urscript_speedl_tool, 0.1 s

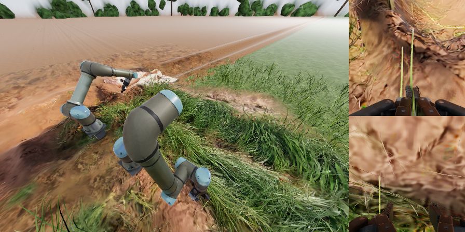R 165 874 118, 8 99 -9, -66 12 74, 55. L -760 801 1284, -57 74 -35, -52 0 85, 4. Camera 969, 0 71 70, 100 0 0

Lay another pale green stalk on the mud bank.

speedl(in_tool([0.000, 0.000, 0.000, 0.00, 0.00, 0.00]), a=5) # right
rq_move(95) # right
speedl(in_tool([-0.007, 0.001, 0.006, 0.00, 0.00, 0.00]), a=5) # left
rq_move(255) # left
